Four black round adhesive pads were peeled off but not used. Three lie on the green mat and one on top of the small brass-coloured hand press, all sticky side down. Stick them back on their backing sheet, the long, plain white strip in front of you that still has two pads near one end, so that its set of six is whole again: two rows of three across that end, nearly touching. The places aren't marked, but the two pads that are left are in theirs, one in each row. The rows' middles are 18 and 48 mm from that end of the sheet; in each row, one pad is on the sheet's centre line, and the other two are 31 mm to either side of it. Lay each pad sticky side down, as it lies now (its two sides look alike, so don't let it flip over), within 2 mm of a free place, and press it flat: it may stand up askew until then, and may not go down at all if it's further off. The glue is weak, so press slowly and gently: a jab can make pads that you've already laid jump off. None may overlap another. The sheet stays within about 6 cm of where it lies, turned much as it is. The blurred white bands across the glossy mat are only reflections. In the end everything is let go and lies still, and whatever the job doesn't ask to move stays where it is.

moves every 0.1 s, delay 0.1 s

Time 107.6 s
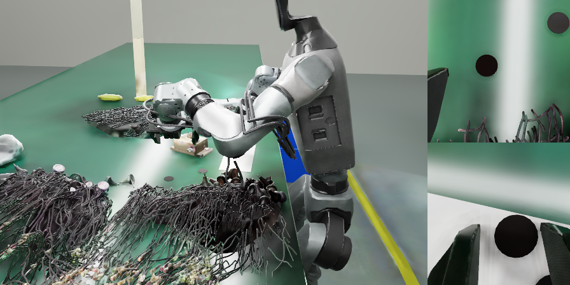C522 R516616550459591496495502600034e573565541 L478591471505579561600499492082e507562414

R500498504
R500495502
R499493502
R499491501
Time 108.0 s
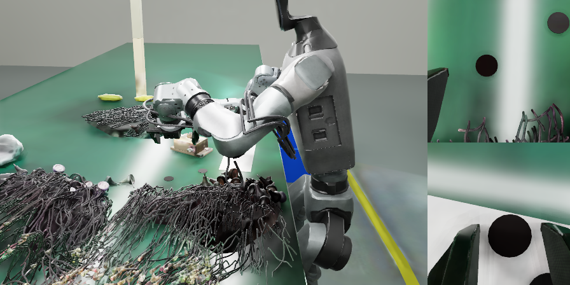C522 R516616551460592499497500600034e573565541 L478591471505579561600499492082e507562414

R499492499
R500495498
R500497499500499501472
R500499500500499500472
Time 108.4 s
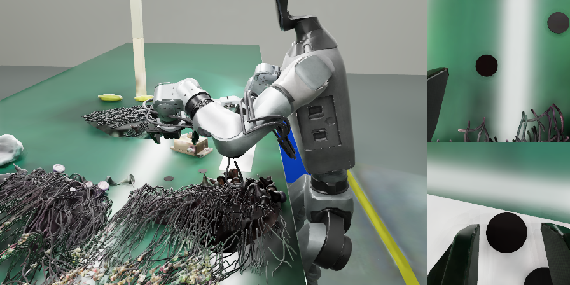C522 R516615551460592499496500600021e573565542 L478591471505579561600499492082e507562414

R499500500500499501486
R499501499
R500503499
R501503499
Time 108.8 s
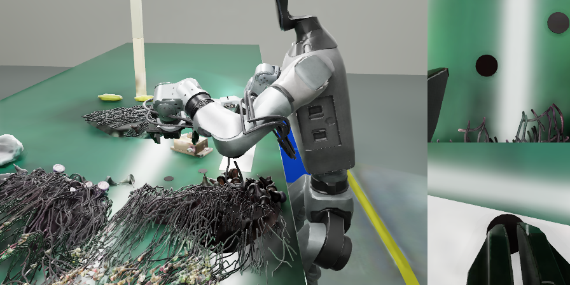C522 R516615551459591498496500600005e573565542 L478591471505579561600499492082e507562414

R501503500
R500503500
R500503500
R500503500
